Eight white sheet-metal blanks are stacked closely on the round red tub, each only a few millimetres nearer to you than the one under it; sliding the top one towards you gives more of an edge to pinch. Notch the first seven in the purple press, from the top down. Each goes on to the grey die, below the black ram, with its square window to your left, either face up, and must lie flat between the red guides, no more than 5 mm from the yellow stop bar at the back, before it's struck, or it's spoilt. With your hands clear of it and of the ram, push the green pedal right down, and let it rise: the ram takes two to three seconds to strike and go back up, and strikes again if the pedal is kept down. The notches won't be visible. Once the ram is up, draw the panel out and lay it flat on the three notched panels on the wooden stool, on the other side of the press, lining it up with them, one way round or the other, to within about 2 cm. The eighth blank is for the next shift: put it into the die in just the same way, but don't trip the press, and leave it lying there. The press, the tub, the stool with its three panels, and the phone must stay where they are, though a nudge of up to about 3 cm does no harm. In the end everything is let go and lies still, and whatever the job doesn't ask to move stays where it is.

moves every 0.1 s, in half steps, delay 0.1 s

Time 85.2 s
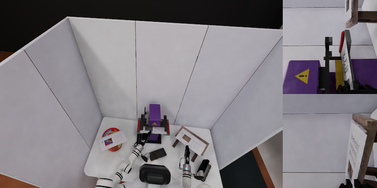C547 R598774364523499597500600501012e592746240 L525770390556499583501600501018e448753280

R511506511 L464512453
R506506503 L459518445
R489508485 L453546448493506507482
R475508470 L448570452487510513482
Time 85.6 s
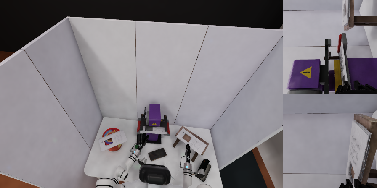C547 R599774366522499597500600501012e593746241 L519772381558500582500600500014e441751274

R448504460498494500500 L443588469478518526491
R432500460498488500500 L448594481469524531500
R410498484498474500500e526488496 L449590490469528537500
R398496507500462500500e548492516 L451592488469532537500
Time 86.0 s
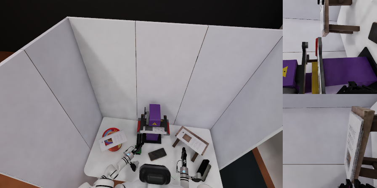C547 R587774359515500599500600500012e593744238 L509789375567524571483597483000e424742281

R386492522500452500500 L453588492473528533500
R382492525500450498500 L453584496477524530500
R380490529500450498500 L472564498488516519500
R380492531500450498500 L483544508497508510500
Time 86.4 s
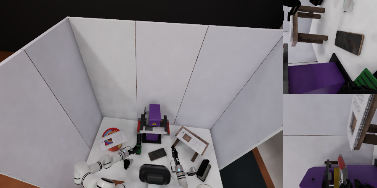C547 R564771364483499599499600500012e603743245 L501806372570550551460587470000e415728302

R397492539500460498500 L494524503
R418498549500470496500 L498504502e502506496
R448502547498484498500 L496498504e499504492
R469502539e481516530 L492502505
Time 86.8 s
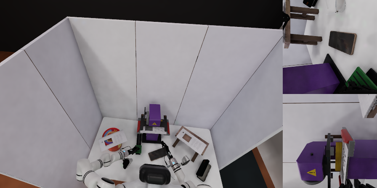C547 R545769372459500591500600501012e610744259 L501810372571552548457585470000e417728305

R486506519e483512508 L492500505
R494506505 L492500505
R500506500 L494500505
R500506500 L496500502
